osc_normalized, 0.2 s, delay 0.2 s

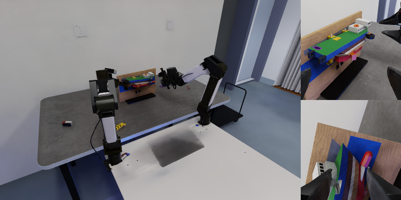R 418 -222 184, 97 -3 -25, -25 -26 -93, 38. L 342 102 252, 56 -80 -23, -82 -57 0, 88. Camera -577 430 666, 75 -43 -49, -50 -87 0

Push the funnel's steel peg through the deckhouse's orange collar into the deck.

[0.010, -0.128, -0.031, -0.187, 0.123, -0.026, 0.12, 0.000, 0.000, 0.000, 0.000, 0.000, 0.000, -1.00]
